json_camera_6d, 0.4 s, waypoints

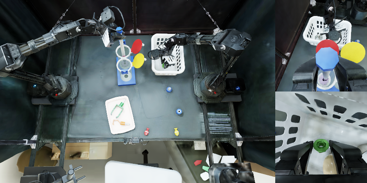R 173 -174 1086, -17 52 84, -29 -84 46, 34. L -72 -278 806, 83 -7 56, 26 93 -27, 14. Camera 1021, 0 -29 -96
{"right": {"position": [0.173, -0.174, 1.086], "rotation": [-0.940, 0.167, -0.297, -0.294, -0.839, 0.458], "gripper": 0.034}, "left": {"position": [-0.072, -0.278, 0.806], "rotation": [0.496, -0.372, -0.785, 0.259, 0.926, -0.275], "gripper": 0.014}}

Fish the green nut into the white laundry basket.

{"right": {"position": [0.174, -0.170, 1.089], "rotation": [-0.936, 0.184, -0.300, -0.309, -0.838, 0.451], "gripper": 0.048}, "left": {"position": [-0.072, -0.278, 0.811], "rotation": [0.495, -0.370, -0.786, 0.266, 0.926, -0.268], "gripper": 0.000}}
